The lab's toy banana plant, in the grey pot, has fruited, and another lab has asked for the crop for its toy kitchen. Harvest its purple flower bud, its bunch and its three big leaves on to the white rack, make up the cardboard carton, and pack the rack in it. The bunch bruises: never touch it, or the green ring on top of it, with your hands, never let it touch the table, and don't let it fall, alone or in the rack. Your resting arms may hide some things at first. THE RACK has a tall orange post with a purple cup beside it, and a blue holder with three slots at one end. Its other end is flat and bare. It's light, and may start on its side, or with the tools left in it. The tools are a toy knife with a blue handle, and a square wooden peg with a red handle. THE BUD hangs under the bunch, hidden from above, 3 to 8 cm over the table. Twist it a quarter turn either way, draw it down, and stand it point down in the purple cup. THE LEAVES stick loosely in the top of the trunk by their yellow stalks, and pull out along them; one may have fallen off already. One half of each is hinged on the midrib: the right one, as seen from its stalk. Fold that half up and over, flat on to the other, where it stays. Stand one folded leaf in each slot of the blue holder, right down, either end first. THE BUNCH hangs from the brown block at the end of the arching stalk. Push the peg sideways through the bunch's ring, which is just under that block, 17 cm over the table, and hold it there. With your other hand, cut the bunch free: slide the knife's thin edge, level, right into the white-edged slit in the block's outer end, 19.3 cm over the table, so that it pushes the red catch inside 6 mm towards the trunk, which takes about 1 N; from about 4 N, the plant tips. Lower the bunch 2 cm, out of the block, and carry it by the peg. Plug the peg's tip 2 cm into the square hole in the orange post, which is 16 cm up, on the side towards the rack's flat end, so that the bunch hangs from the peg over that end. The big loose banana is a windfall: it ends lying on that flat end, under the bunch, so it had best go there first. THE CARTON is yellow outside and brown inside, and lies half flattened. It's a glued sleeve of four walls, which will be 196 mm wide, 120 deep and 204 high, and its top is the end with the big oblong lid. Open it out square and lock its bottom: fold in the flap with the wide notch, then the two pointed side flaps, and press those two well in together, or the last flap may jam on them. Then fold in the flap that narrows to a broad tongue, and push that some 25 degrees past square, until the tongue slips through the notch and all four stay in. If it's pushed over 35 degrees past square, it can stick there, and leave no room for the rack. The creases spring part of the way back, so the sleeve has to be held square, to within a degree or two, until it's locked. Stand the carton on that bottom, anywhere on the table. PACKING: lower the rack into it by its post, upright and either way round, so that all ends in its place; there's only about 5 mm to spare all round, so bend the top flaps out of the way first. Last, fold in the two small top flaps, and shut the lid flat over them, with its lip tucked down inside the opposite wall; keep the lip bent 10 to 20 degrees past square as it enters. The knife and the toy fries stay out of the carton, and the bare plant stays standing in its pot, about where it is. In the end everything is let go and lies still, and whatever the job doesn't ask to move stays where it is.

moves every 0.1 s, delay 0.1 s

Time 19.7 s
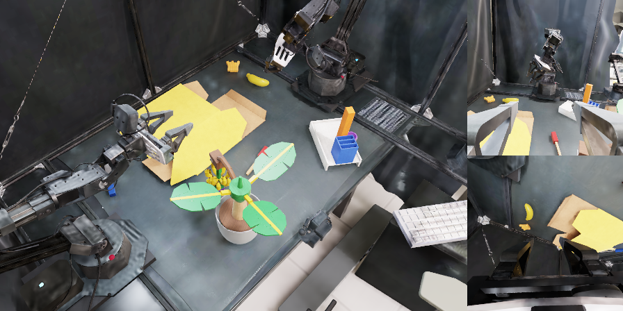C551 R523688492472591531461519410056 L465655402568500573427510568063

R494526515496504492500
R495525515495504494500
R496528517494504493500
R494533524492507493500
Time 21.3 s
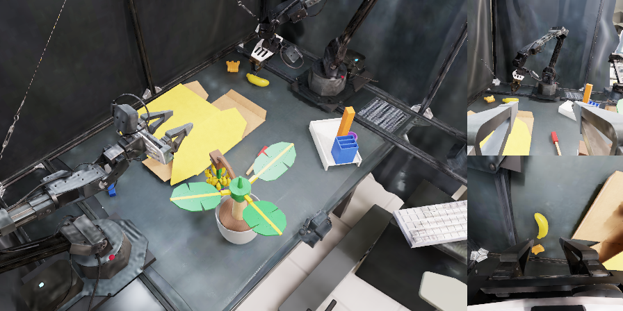C551 R518713519486598512443502418056 L465655402568500573427510568063

R497506507497502500500
R498506507498502501500
R498506506498502501500
R498505504
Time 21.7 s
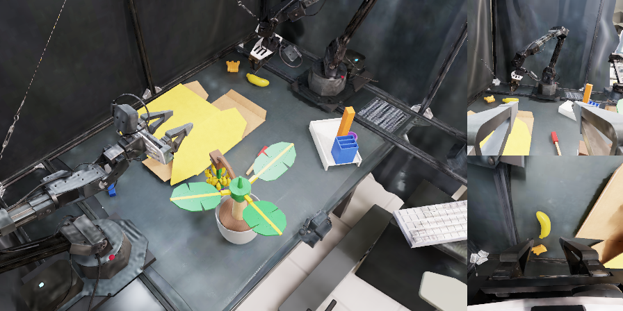C551 R518714522485598510441499419056 L465655402568500573427510568063

R498503501
R499503500
R499503499
R499503499
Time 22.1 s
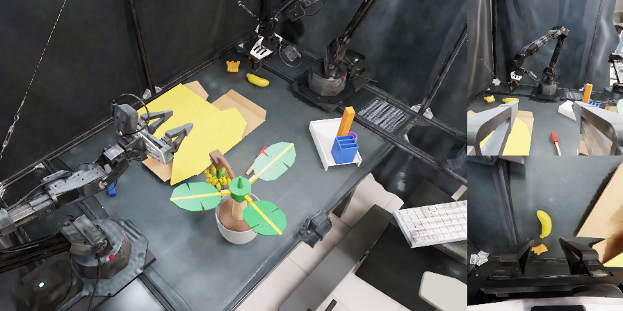C551 R518715523484598510441499419056 L465655402568500573427510568063

R499502499
R499502499
hold
hold
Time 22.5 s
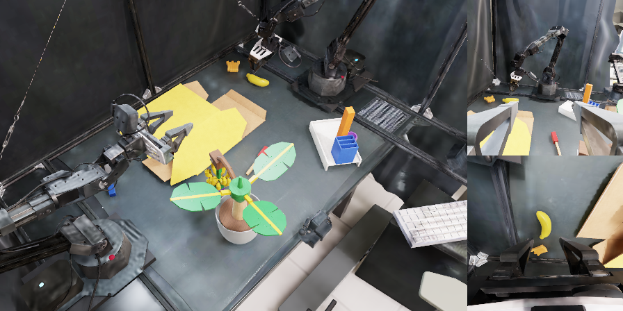C551 R518715523485598509441499419056 L465655402568500573427510568063

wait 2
R499511500
R497521500
R497524500
R498521501
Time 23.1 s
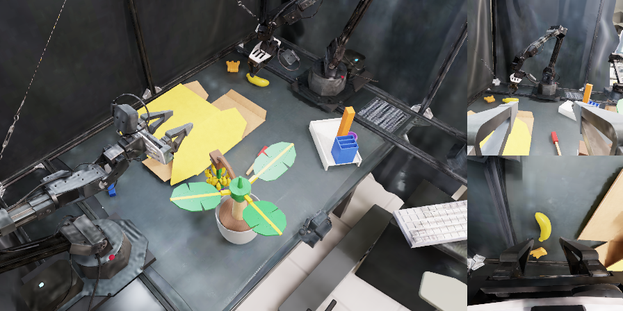C551 R517720522485598509441498419056 L465655402568500573427510568063

R500517500
R501515500
R500511500
R501509500
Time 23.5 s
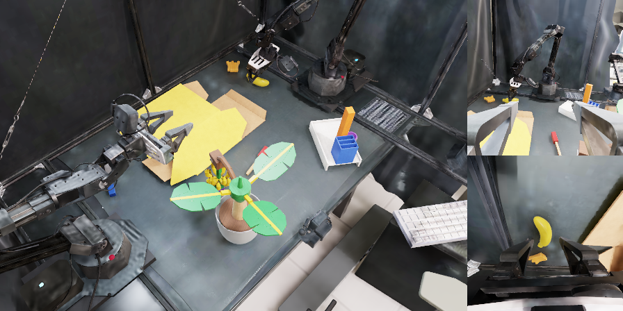C551 R516726522485598509441498419056 L465655402568500573427510568063

R501508500
R502509500
R501509500
R501508500
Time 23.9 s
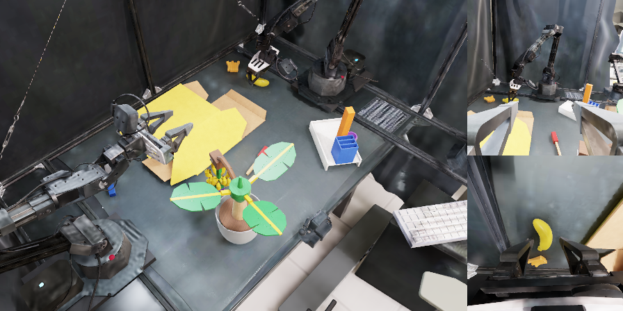C551 R516728522485598509441498419056 L465655402568500573427510568063

R501505500
R502503500
R502501500500501500460
R502501500500501500460
